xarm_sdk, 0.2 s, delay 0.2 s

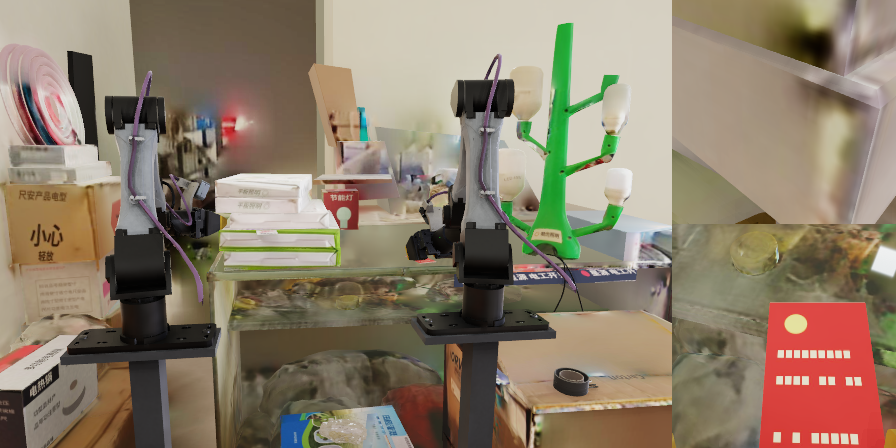R 422 -293 27, 82 25 -52, 27 -96 -4, 61. L 463 196 112, 53 -85 -8, -85 -53 4, 0. Camera -711 61 315, 98 -12 -18, -12 -99 0
right.set_servo_cartesian([421.8, -293.2, 27.4, -176.1, -58.7, 12.3])
right.set_gripper_position(558)
left.set_servo_cartesian([462.6, 195.6, 111.5, 153.9, -84.9, -31.8])
left.set_gripper_position(0)

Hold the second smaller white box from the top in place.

right.set_servo_cartesian([423.7, -302.8, 30.5, -178.7, -59.2, 13.0])
right.set_gripper_position(549)
left.set_servo_cartesian([462.7, 195.6, 111.6, 155.3, -85.0, -33.2])
